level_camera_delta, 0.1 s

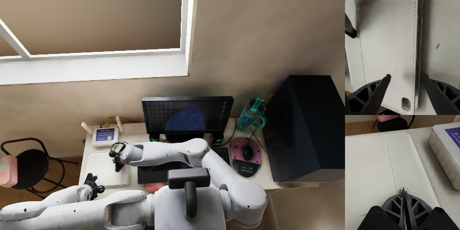R -354 1150 331, -62 78 12, 18 -1 98, 0. L -423 1137 199, -4 91 41, 6 42 -91, 56. Camera 1176, -1 88 48, 100 1 0

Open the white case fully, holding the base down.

R507511497498500497501 L502506500504500500499
